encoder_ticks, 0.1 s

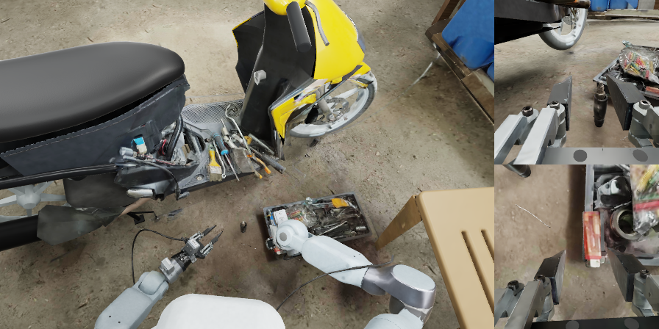R joints -13 52 -59 88 104 -41 42, 442 -121 115, 18 9 -98, 38 -93 -2, 43. L joints 67 -59 4 -69 -26 -35 18, 455 102 169, 76 -64 -9, -64 -77 -1, 34. Camera 50 -22 1434, 48 3 -88, 10 -100 2
1902,2644,1382,3050,3236,1585,2527,43,2809,1379,2098,1259,1749,1652,2250,34

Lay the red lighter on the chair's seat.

1910,2673,1353,2983,3224,1591,2493,41,2809,1379,2098,1259,1749,1652,2250,34
